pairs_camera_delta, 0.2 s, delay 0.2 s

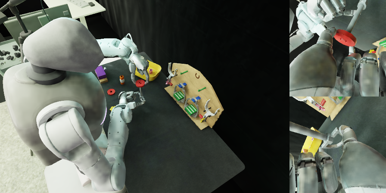R -24 1 1066, 85 -36 38, 51 72 -47, 64, tips -58 -60 202, -56 -139 201, -27 -79 96, -7 -82 91, 12 -87 82. L -28 -85 986, -2 92 38, 99 6 -8, 54, tips -56 64 197, -56 130 198, -26 79 97, -7 82 92, 11 86 82. Camera 926, 0 -63 -78

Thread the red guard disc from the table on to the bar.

R: rotation rx=+0.1 ry=+0.1 rz=+0.1 grip=-43 thumb thumb_x=+0 thumb_y=+0 thumb_z=+0 index index_x=+0 index_y=+1 index_z=+0 | L: position x=+0 y=+5 z=+5 grip=-43 middle middle_x=+0 middle_y=+0 middle_z=+0 little little_x=+0 little_y=+0 little_z=+0
